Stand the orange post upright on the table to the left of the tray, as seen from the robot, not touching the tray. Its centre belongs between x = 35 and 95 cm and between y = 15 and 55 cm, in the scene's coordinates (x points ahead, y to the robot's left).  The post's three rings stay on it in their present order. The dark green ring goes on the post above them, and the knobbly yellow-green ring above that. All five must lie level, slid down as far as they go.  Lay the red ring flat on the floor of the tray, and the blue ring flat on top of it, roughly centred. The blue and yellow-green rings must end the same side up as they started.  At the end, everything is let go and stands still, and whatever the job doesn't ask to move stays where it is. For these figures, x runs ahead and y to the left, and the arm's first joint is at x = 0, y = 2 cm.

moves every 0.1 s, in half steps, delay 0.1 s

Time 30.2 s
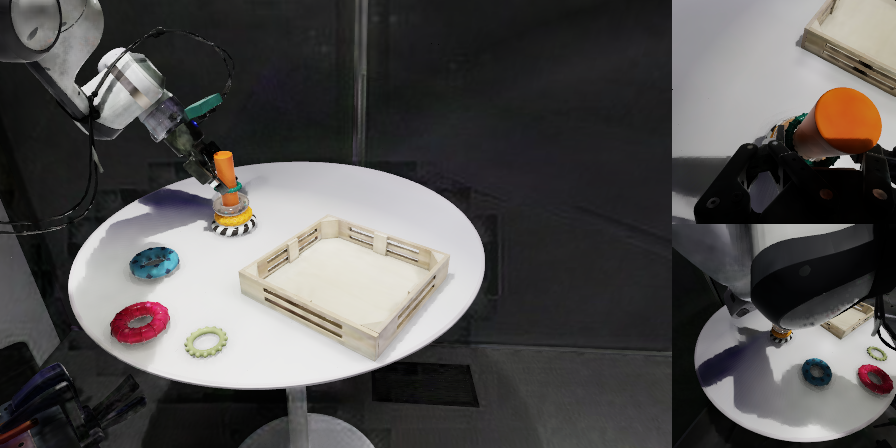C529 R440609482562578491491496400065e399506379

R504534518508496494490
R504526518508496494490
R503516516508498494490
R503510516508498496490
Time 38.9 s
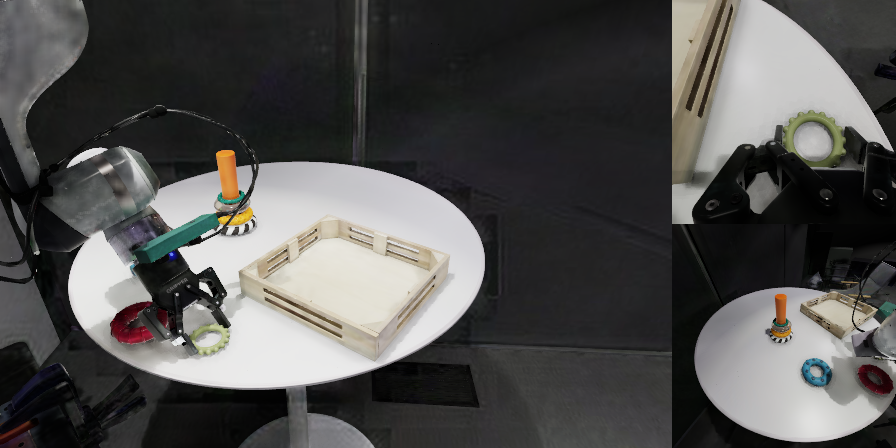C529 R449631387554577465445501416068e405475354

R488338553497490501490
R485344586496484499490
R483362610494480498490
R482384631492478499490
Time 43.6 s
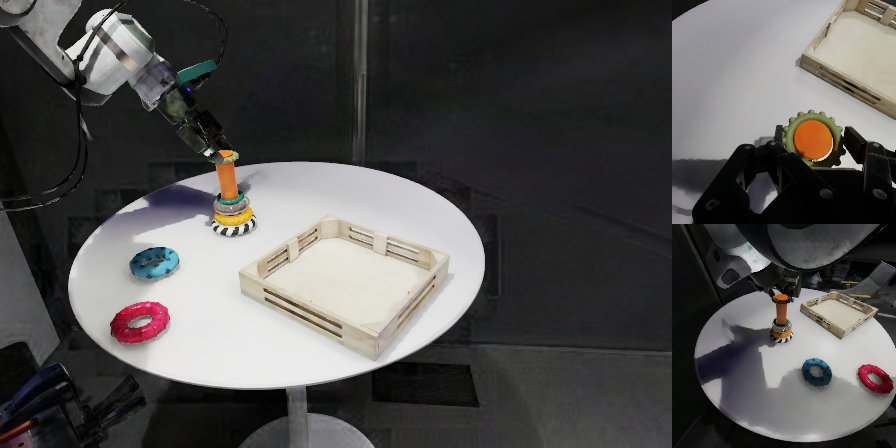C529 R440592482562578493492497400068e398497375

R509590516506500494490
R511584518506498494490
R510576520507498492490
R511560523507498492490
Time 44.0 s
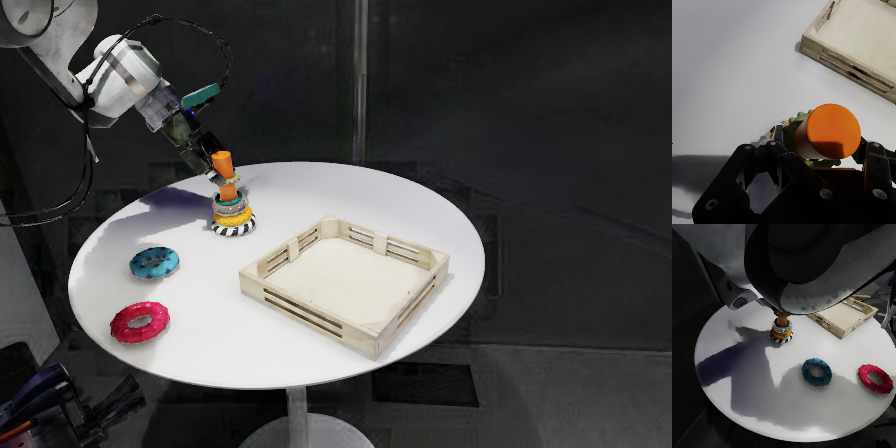C529 R440603481561579492492496400068e399501377

R510546525507498492490
R510534527510498491490
R510528527510498491490
R510520527508498490490
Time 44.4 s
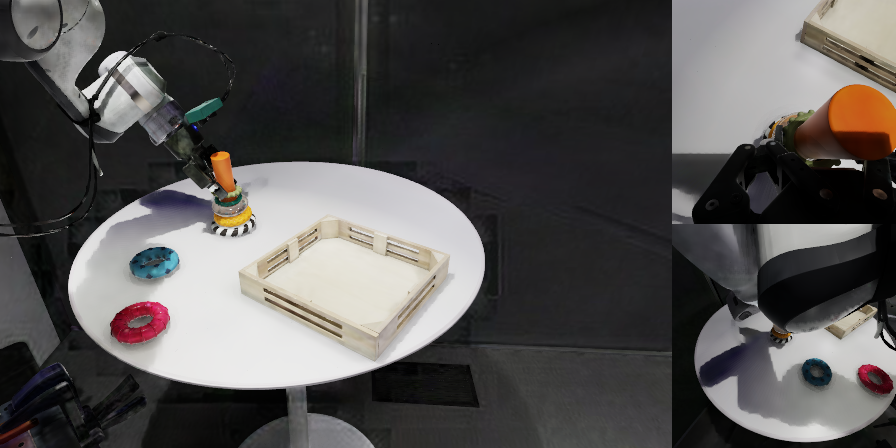C529 R440610481561579492492496400068e399505379

R509514524507498492490
R509510524507498492490
R509510522507498492490
R509508522507498492490
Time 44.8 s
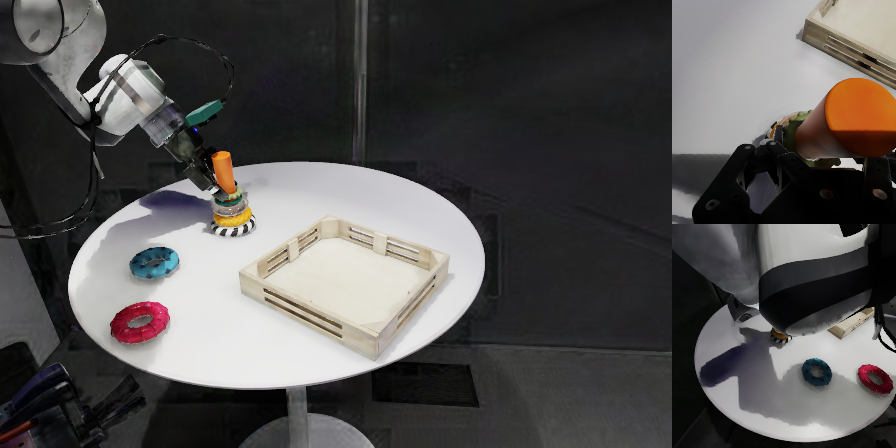C529 R440610482561579492492496400068e399506379

R507508522507498492490
R506508519505498493490
R504506514504500495490
R503502510
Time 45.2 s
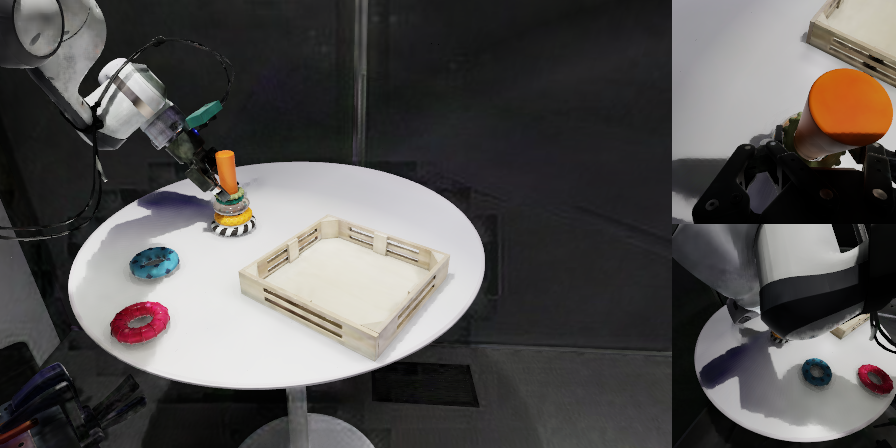C529 R440611483563577494492499400068e398507380

R502500505
hold
hold
hold
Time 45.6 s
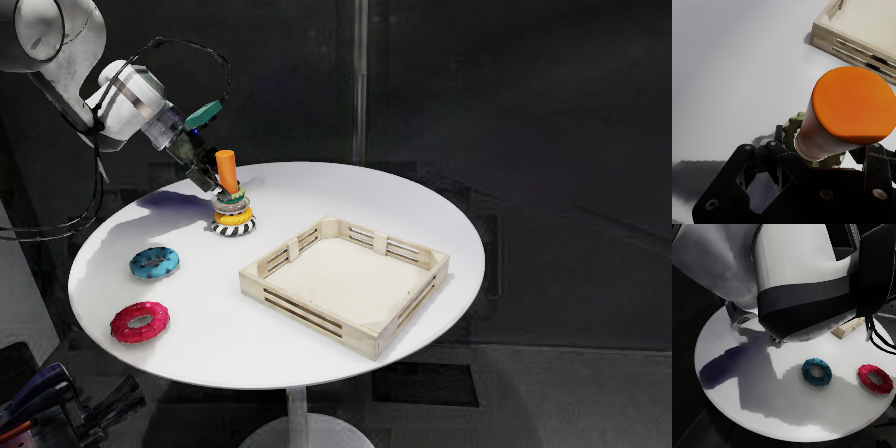C529 R441611485564577495492500400068e398508381

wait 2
R501500498500500500520
R501500498500500500520
R501500498500500500520
R501500498500500500513
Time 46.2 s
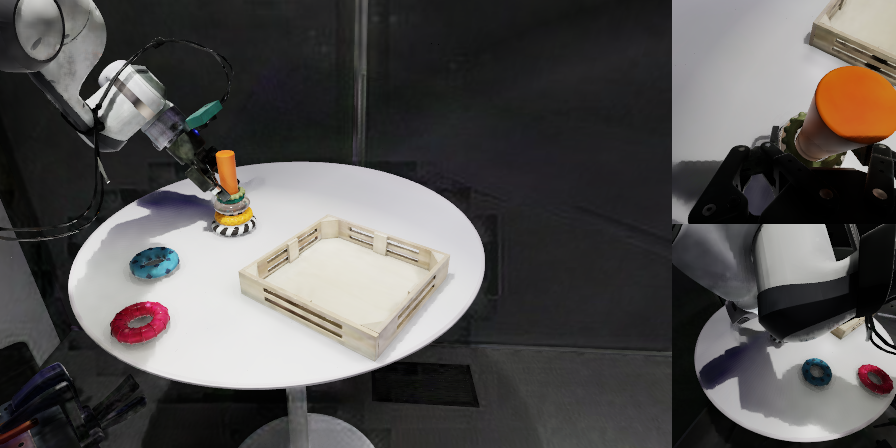C529 R441611485564576495492500400080e398508381

R490488499
R481478500
R466458501
R451442500
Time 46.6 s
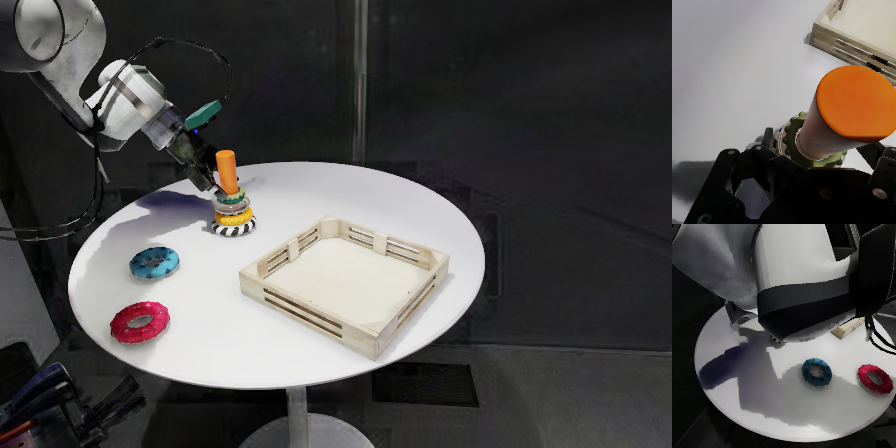C529 R440611485564577495492500400088e397508381

R432418495
R420400485496502501500
R419410453493500508462
R424430421492498516462
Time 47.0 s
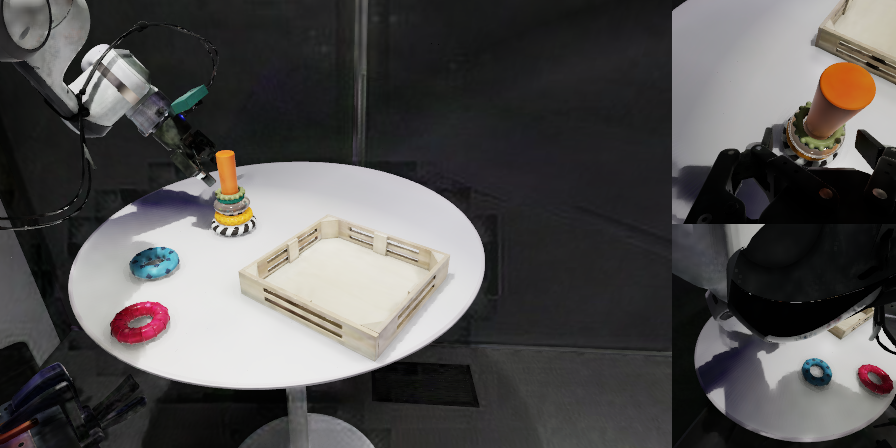C529 R432602488564576498494503400087e395503379

R442466368489492526466
R457496326488486534476
R465514295489482543485
R469522273488480547495
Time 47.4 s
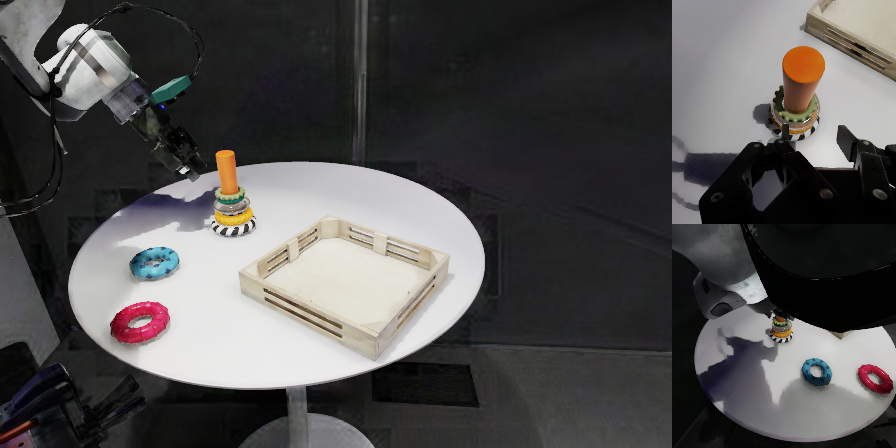C529 R423599476553584500499501400050e397489369

R466522257488478547500
R460522251489476545500
R456518256491476544500
R457514265491476544500
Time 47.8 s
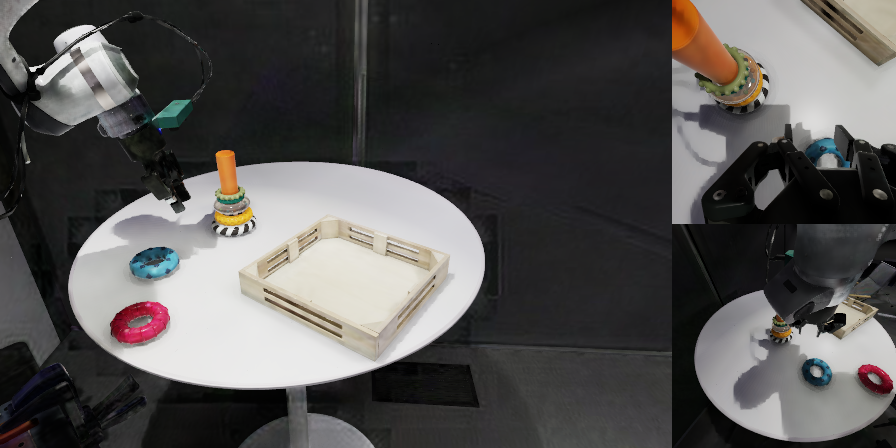C529 R421605451534594501508498400050e401475355

R460512274494476542500
R463510284494476540500
R470524312497478533500
R476538337498480525500
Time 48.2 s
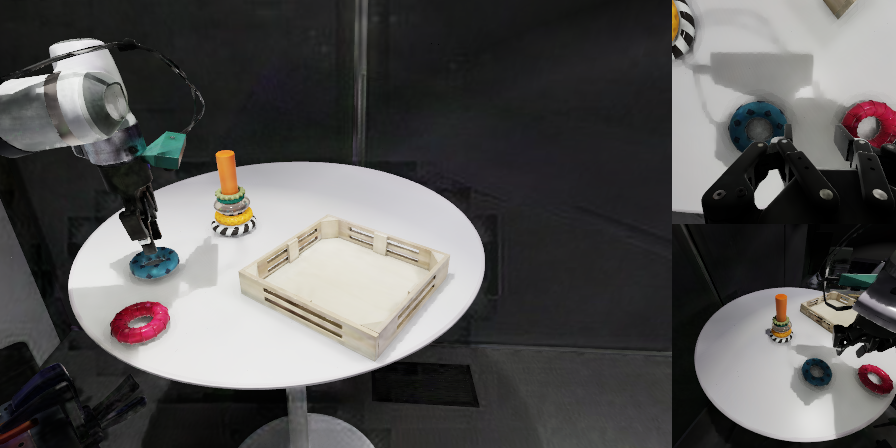C529 R414611418507600500520498402050e401465339

R483554386499484515500
R486564425500488511500
R490558463502492507500
R494554485501494504500
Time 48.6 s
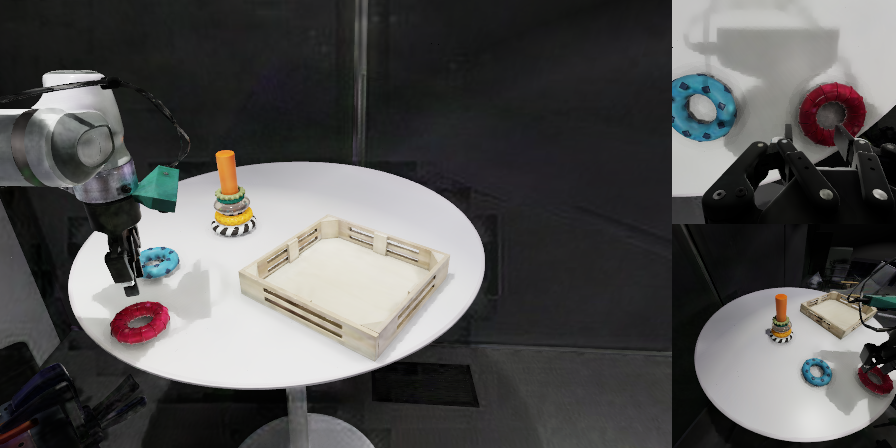C529 R413620403501600500525499403050e401464336

R497536497
R494520504
R497506509
R500498511
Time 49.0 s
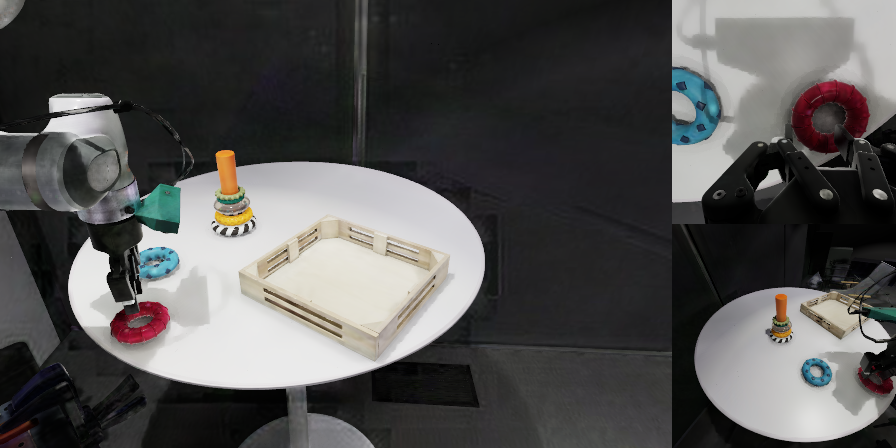C529 R412624402499600499526500403050e405466339

R501498509
R502498507
R500498506
hold
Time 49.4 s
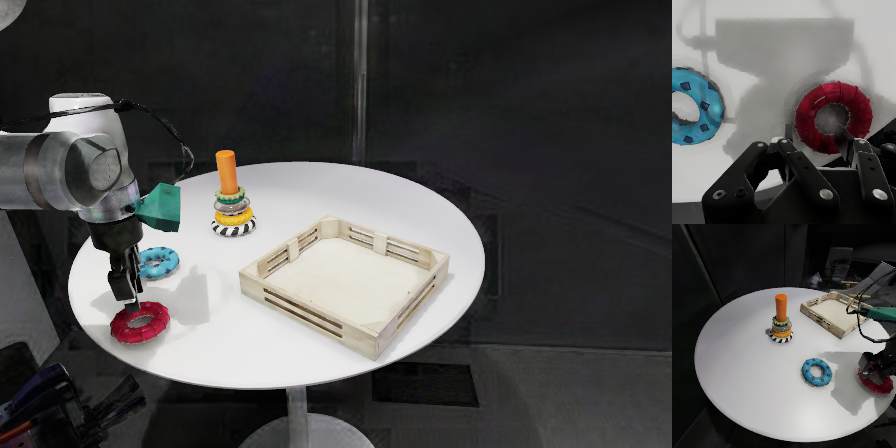C529 R412624403499600500527500404050e405466339

hold
hold
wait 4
R502516501
R503534503
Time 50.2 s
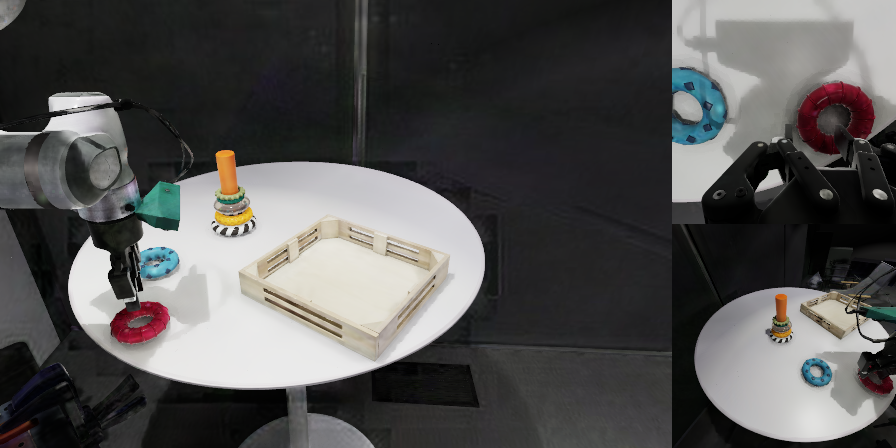C529 R412624403500600500527500404050e405467340

R502548505
R499556508
R497546509
R495532509
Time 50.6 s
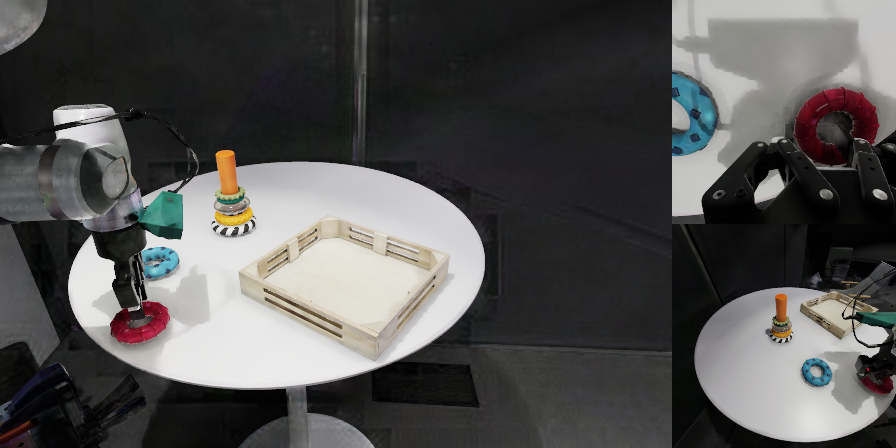C529 R413630403501600498527498404050e407469344

R496516511
R497506509
R497502508504500499460
R498502506504500499460
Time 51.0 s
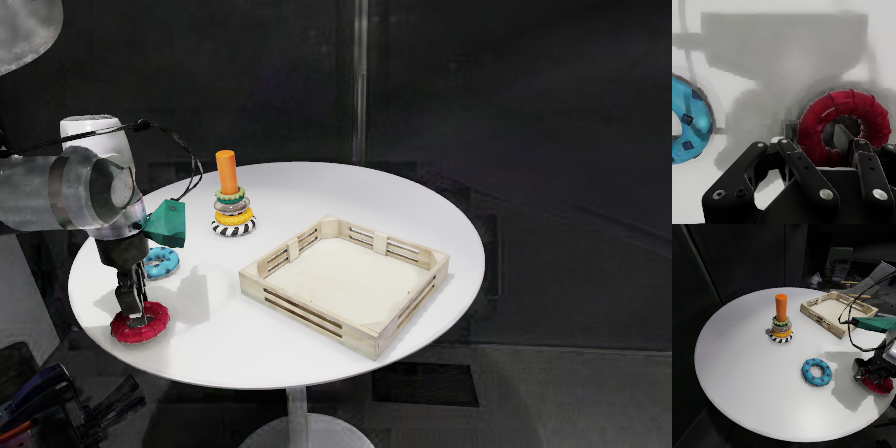C529 R413632403500600499527499404047e409471347

R497502503502500501460
R497502501502500501464
R498484499500500500473
R498466499500500500478
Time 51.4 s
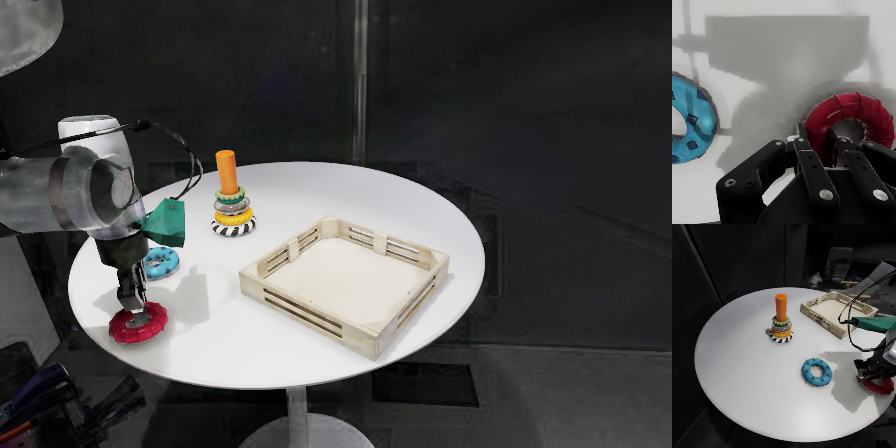C529 R413633404500600500527500404023e409471346

R503426499500500500478
R507386498500500500478
R540372495
R567372489495494496490
